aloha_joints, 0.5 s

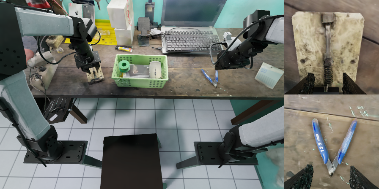R joints -10 91 63 -44 -5 -15, 342 -355 95, 32 3 -95, 10 -100 0, 45. L joints -13 113 78 -52 -3 -35, 367 236 35, 7 3 -100, 37 -93 0, 34. Camera -79 -7 551, 52 1 -86, 1 -100 0
[-0.220, 1.966, 1.370, -0.902, -0.046, -0.603, 0.36, -0.177, 1.589, 1.108, -0.775, -0.093, -0.268, 0.48]

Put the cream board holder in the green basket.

[-0.217, 2.001, 1.350, -0.853, -0.056, -0.597, 0.36, -0.177, 1.589, 1.108, -0.775, -0.093, -0.268, 0.48]
